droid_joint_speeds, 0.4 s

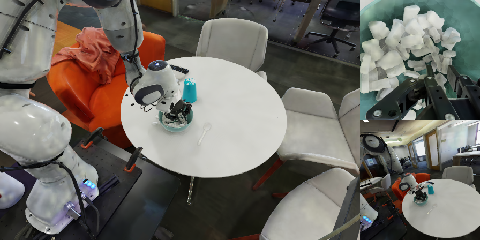R joints 4 41 -11 -136 34 190 95, 487 -154 34, 19 -20 -96, 69 -67 28, 26. Camera -67 -420 756, 58 29 -76, 45 -89 0

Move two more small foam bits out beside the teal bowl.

[0.00, 0.00, 0.00, 0.00, 0.01, 0.00, -0.01, 0.71]
